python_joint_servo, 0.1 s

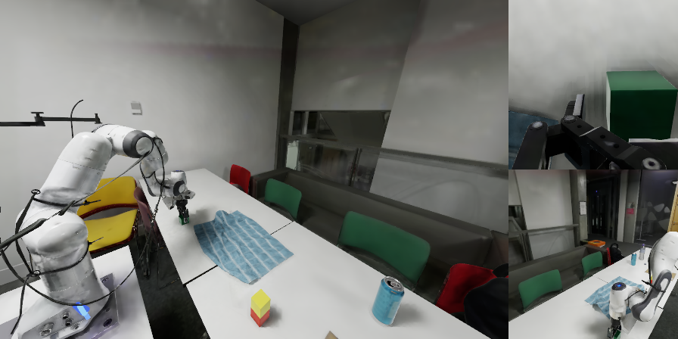R joints 19 32 14 -122 -17 153 47, 466 320 28, 0 0 -100, 0 100 0, 88. Camera 158 -706 708, 64 70 -31, 74 -67 3
arm.servo_j([0.328, 0.565, 0.251, -2.131, -0.290, 2.671, 0.813])
arm.gripper.move(0.088)

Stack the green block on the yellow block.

arm.gripper.move(0.084)
